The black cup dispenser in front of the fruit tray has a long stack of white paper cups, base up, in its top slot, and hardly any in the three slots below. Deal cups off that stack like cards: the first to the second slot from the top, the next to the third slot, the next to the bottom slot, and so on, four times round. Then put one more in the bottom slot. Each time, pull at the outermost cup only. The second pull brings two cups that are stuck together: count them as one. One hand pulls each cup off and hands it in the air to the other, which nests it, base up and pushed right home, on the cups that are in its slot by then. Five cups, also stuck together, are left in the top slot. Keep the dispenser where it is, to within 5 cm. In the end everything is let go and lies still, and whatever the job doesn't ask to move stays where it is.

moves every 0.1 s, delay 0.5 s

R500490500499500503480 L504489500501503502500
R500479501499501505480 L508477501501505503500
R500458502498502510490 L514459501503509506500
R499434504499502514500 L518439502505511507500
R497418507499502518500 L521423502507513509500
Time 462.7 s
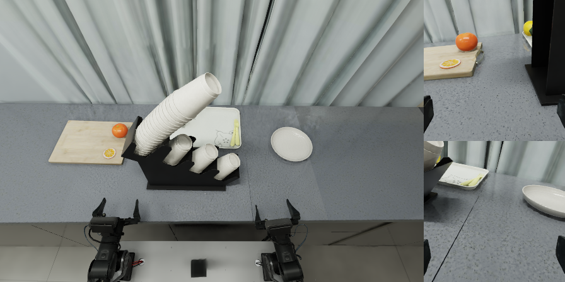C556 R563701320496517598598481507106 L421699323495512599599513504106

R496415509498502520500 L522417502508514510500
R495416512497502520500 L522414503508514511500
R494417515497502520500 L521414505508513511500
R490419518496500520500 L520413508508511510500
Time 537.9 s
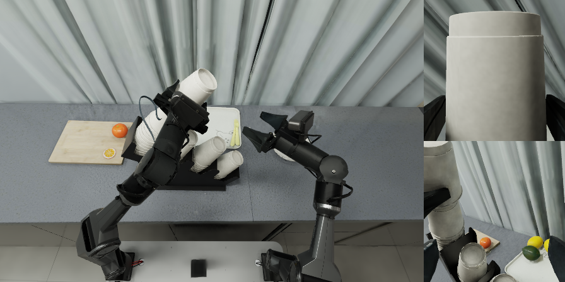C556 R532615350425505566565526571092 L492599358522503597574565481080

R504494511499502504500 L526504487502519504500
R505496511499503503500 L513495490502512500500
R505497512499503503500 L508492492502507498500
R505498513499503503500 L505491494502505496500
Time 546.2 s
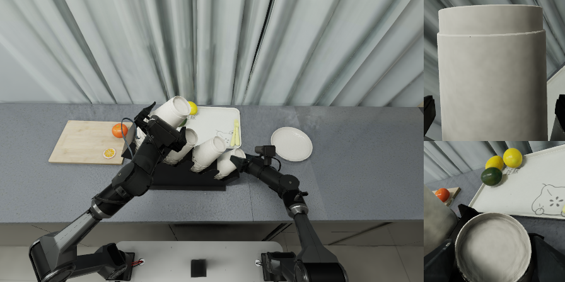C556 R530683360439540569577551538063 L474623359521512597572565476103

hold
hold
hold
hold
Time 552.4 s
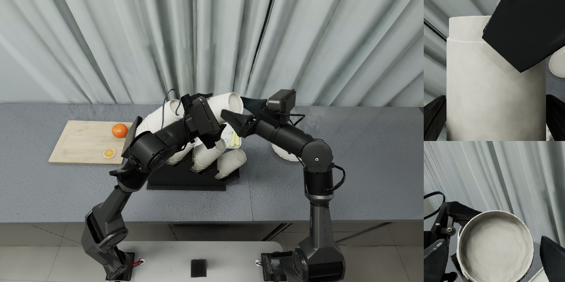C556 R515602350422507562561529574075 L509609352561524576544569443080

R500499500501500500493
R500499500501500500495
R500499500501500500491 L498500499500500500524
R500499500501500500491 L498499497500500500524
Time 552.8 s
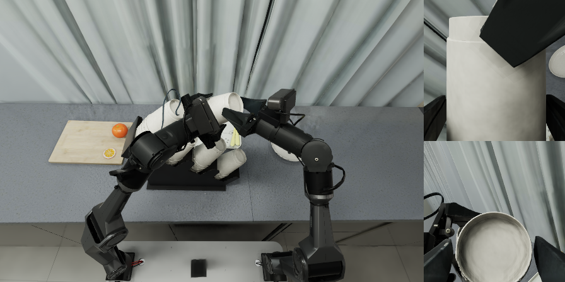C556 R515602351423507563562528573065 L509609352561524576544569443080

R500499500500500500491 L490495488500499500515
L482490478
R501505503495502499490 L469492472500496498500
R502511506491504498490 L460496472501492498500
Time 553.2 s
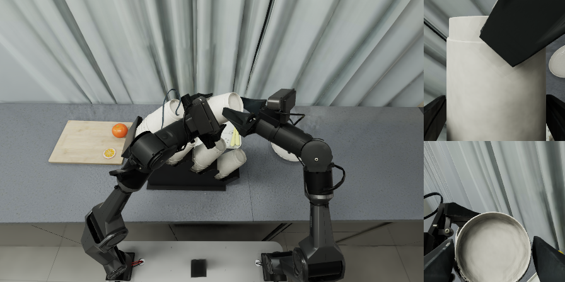C556 R515602351423507563562528573063 L509610352561524576544569443084

R500524513482508496490 L449505478502486496500
R497535518476511495490 L443511485504481495500
R488542520471513495490 L439518494505477494500
R482544520470514496490 L438520500506475494500
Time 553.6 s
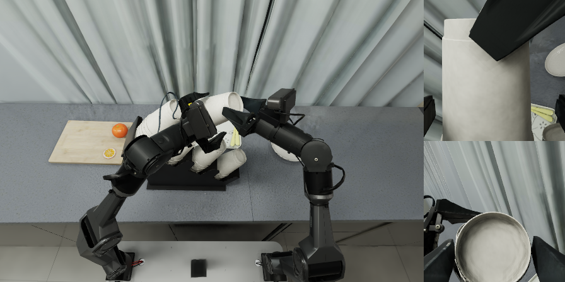C556 R515601351423506564563527573063 L506609347561525575543569442103

R478540516474514497490 L442521507507474494500
R476534513477513498490 L445521510508474495500
R482523508485511499490 L458518512507477497500
R489514504491509499490 L469514512506480499500
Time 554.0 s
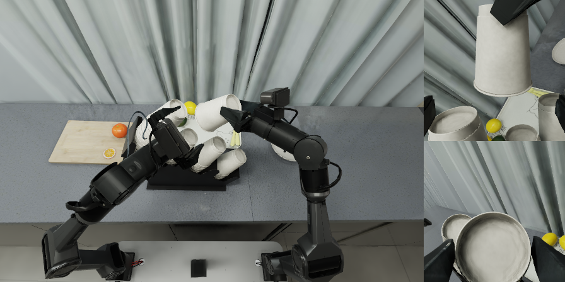C556 R514609355429521567569538561063 L488610338551521583554567449103

R499503501498506499490 L484509510504486502500
R505495499501504499490 L493506509503490504500
R509491499503504499490 L497505508502492506500
R509491499504503499490 L498505508501493507500
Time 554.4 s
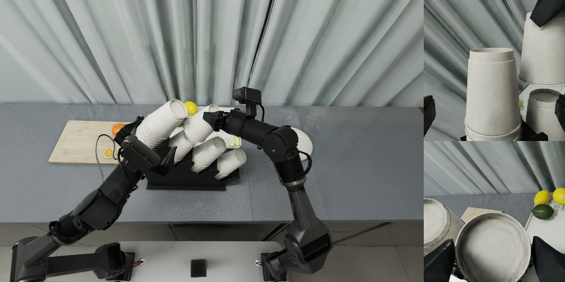C556 R504624359438544564577551539063 L468615337532511594572562468103

R509492499504503499490 L499505509501493507500
R509492499504503499490 L499505509501493507500
R508492499503503500490 L500504508501494507500
R507493498503502500490 L501503506501496505500
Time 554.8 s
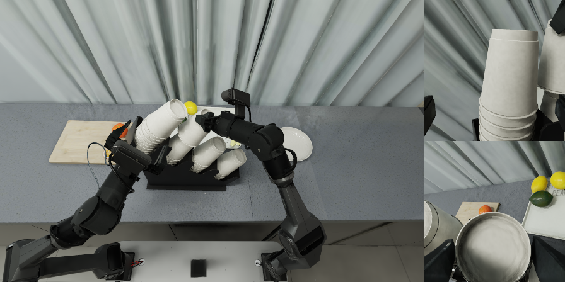C556 R500629360440550563578554532063 L463617338524507597577559477103

R504494498 L501502504501498503500
R502497499
hold
hold
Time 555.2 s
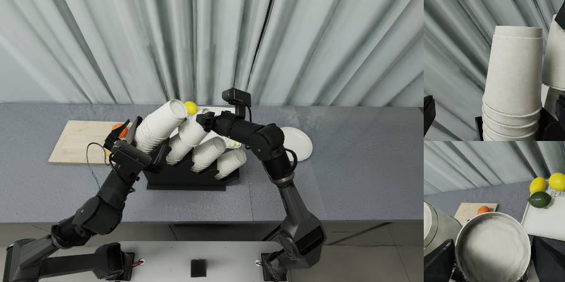C556 R501629360441550564579553531063 L462617339521507598577561479103

R499502501
hold
hold
hold
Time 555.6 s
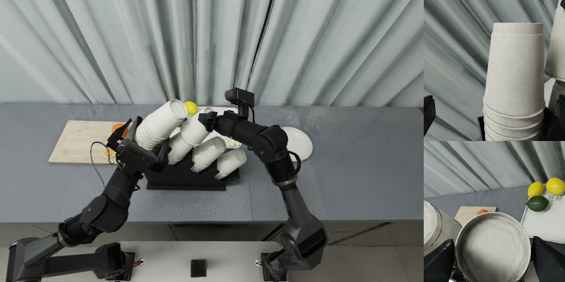C556 R503626359442548566579552532063 L462618340518507598575563482103

hold
R497505500501501499490
R494510500
R488518501502502499490
R483522501
R478526502
R474529502
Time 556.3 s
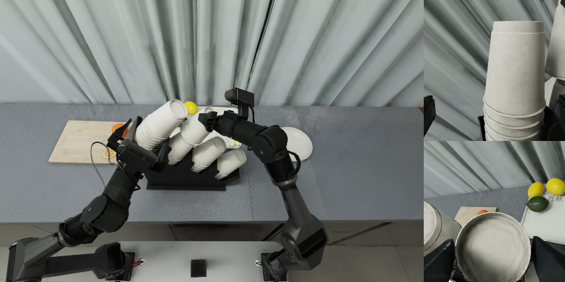C556 R503627359442548566579552531063 L462618341518507598575564482103

R476530501
R479530501
R486522501
R491514501
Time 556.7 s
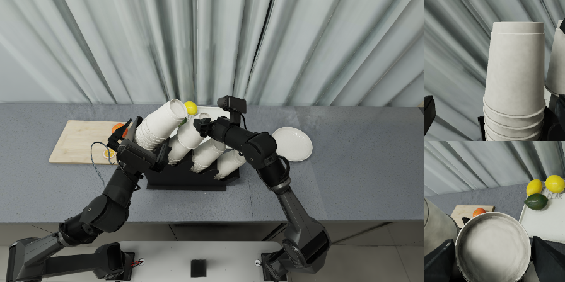C556 R498634359444549567581550531063 L463618340518507598575564482103

R495508501
R497505501
hold
hold
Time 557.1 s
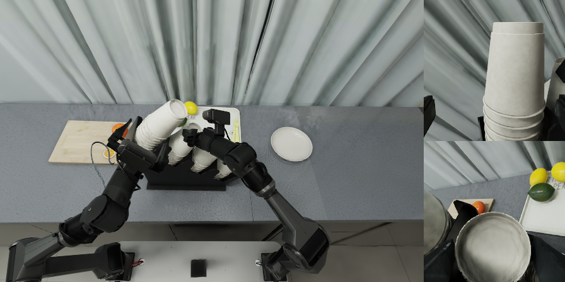C556 R489646359444549567581550531063 L463618340518507598575564482103

hold
hold
R500501501500500500518
R500501501500500500518
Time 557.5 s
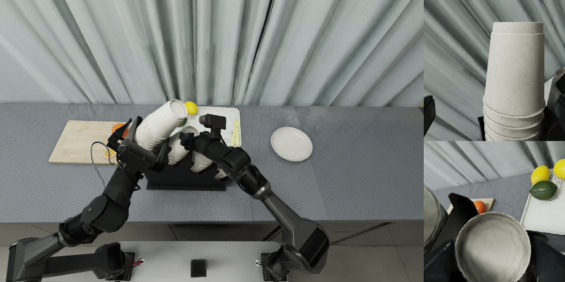C556 R487650360444548568581551531063 L463618340518507598575564482103

R505494497500500500511 L511507501
R511485494 L522515502
R528479490 L524515513
R544473486 L520512523
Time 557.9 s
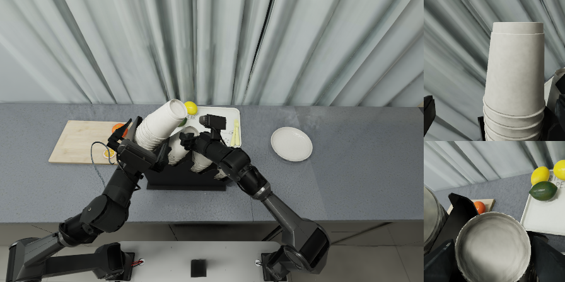C556 R487650360444548568581551531065 L463618340518507598575564482103

R550479486 L512505531
R547490487500499499500 L507502534
R529501492 L505499532500500497500
R513506495497499499500 L503496529500501497500
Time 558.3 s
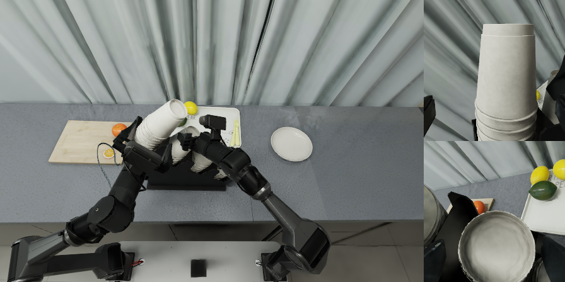C556 R489649359445548568581550531079 L467620341518507598574564482103

R503506497497499500500 L501495516500501497500
R500505498497499500500 L499493505500501496500
R500503499 L497492498500500495500
R500503499 L495491496500500495500
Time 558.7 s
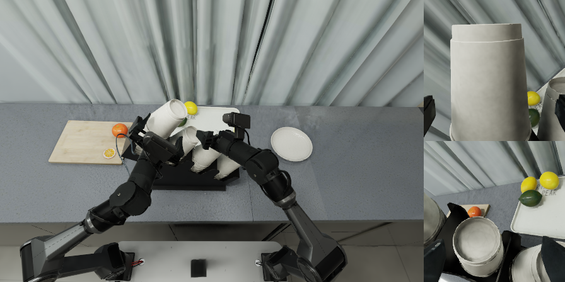C556 R504641356445545570581550531079 L472625352517507598573566482103

R500503499 L494491496500500495500
R499502499 L494491496500500495500
L495492496500500496500
L496493496501500497500
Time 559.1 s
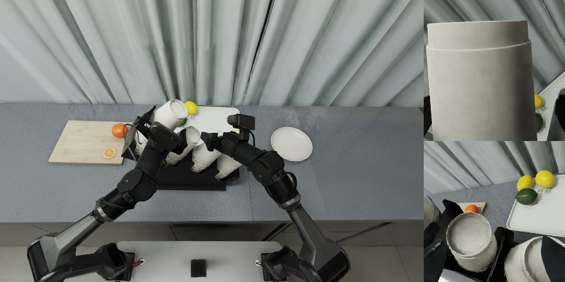C556 R506642355445546570581549531079 L474626359518508598572567482103

L496495497
L497497498
hold
hold
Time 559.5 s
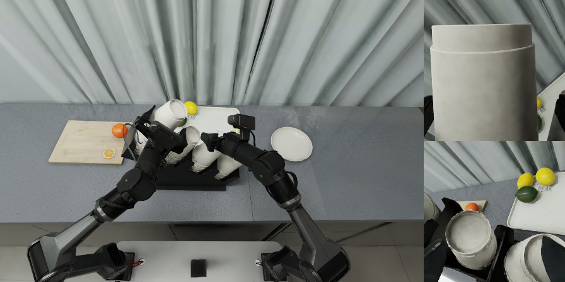C556 R506643354444547568581550531079 L473625359518508598573565482103

hold
hold
hold
hold
